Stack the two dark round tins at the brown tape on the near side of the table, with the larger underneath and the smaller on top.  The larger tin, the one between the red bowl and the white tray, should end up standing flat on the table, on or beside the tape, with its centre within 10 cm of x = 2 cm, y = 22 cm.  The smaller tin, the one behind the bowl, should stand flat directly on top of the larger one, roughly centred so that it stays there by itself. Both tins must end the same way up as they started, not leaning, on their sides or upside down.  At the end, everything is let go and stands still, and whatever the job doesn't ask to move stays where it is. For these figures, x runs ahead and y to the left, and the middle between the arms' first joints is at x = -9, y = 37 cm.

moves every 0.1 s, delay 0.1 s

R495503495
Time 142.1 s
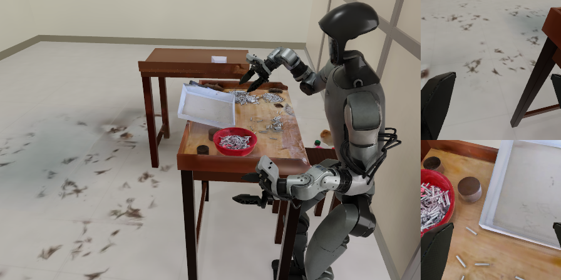C532 R532628544426563477476507597082e595620537 L518649421412532535536497593082e601643422

R490506490
R480512480500504499500
R474516474501508499500
R468521468502517495500
R466524466503524491500
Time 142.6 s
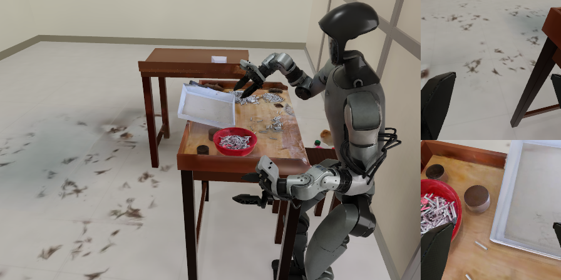C532 R521635531425564482485511598082e584623524 L518649421412532535536497593082e601643422

R469523473504531488495
R475522482506534484495
R480520484504534483495
R485517492503534484500
R488516491500532485500
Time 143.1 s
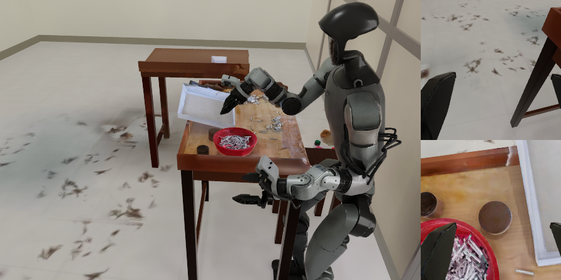C532 R511642521440578516535508593076e566618496 L518649421412532535536497593082e601643422

R487516486496529486500
R489515487495526488500
R489512487495523491500
R492511488496517493495
R491505489497512497495
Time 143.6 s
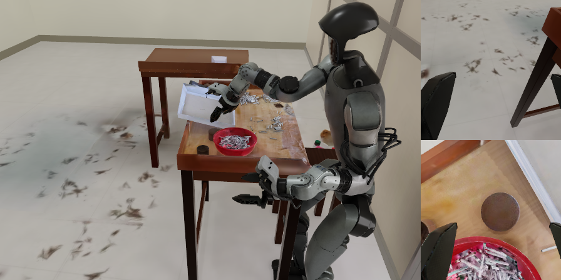C532 R508649515464589528567504575073e560603485 L518649421412532535536497593082e601643422

R492498494499506500500
R492492497
R492488499502499503500
R491487500503498504500
R491486500503498504500
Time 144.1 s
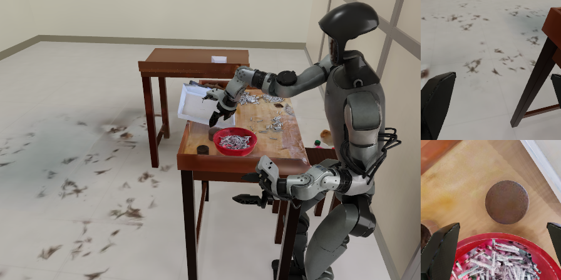C532 R508651514467590528570504571071e559601486 L518649421412532535536497593082e601643422

R491486500503498504500
R492487500503498504500
R492487500503498504500
R492486501503498504500
R492487501504498503500
R492487500504498503500
R492487501504498503500
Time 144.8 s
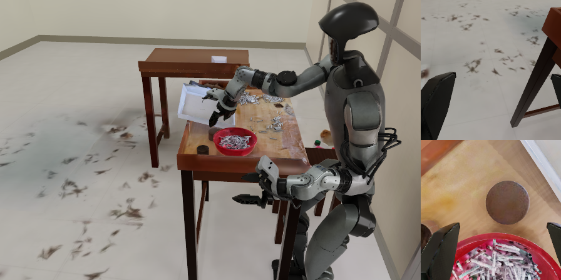C532 R508651514467590528570504571071e559601485 L518649421412532535536497593082e601643422

R492487501503498504500
R492487500503498504500
R492487501503498504500
R492487501503498503500
R492487500503498503500
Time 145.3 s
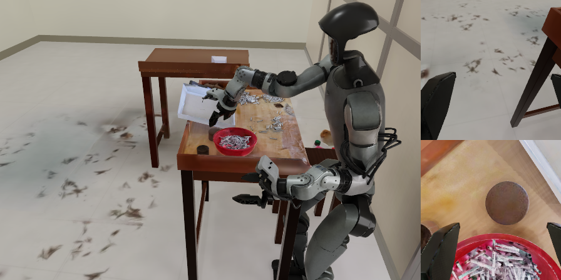C532 R508651514467590528570504571071e559601486 L518649421412532535536497593082e601643422

R493488500503498503500
R492488499503498503500
R492487499503498503500
R492487500503498503500
R492487500503498504500
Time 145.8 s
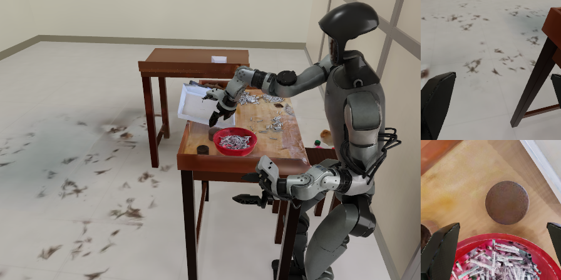C532 R508651514467590528570504571071e559601486 L518649421412532535536497593082e601643422

R492487500503498504500
R491494503504498505500
R491502507505498505500
R489507509506498506500
R487508508505497506500
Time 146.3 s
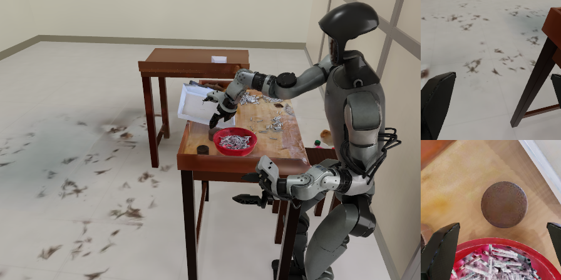C532 R509656516467590529571503571071e560603487 L518649421412532535536497593082e601643422

R485506506504497505500
R485504505504497505500
R485504502503497504500
R487506503503498503500
R487504503503498503500
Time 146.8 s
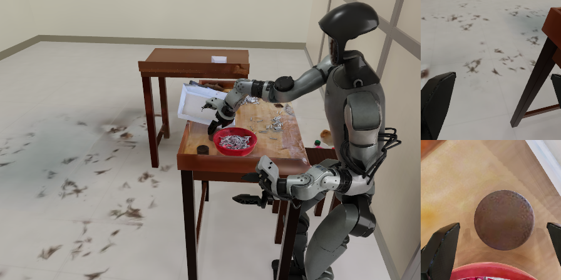C532 R506663519464588530570504571071e560607491 L518649421412532535536497593082e601643422

R488505502503498503500
R490500501502498503500
R491495500502498503500
R492491499502498502460
R493491500503498502460
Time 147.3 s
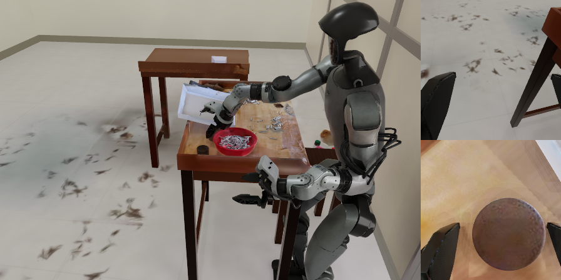C532 R505666519464588530570504571055e559608494 L518649421412532535536497593082e601643422

R493491500502498502460
R493491499502498503460
R493491499502498502460
R493491499502498502460
R493485499502497502490
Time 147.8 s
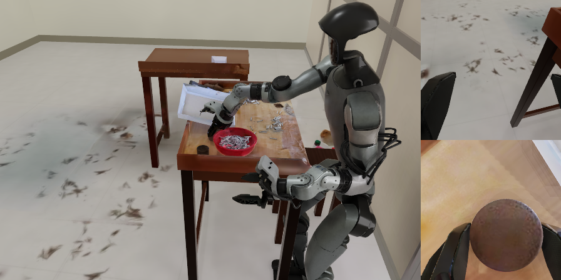C532 R505666519464588530570504571052e559608494 L518649421412532535536497593082e601643422

R492479500502498503490
R492470503503498503490
R491464505504498503490
R493460504504497503490
R496459505504496502490
